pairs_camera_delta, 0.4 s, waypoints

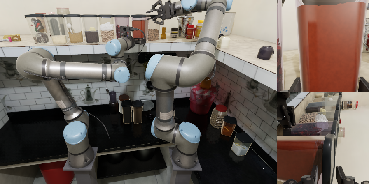R 65 -477 968, -89 -2 46, -18 -90 -39, 34. L 0 -356 1031, 44 -45 78, 90 21 -39, 87. Camera 1058, 0 -88 -47

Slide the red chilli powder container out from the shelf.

R: position x=+0 y=+0 z=+0 rotation rx=+0.0 ry=-0.1 rz=+0.1 grip=-4 | L: position x=+0 y=+0 z=+0 rotation rx=+0.0 ry=+0.0 rz=+0.1 grip=-14
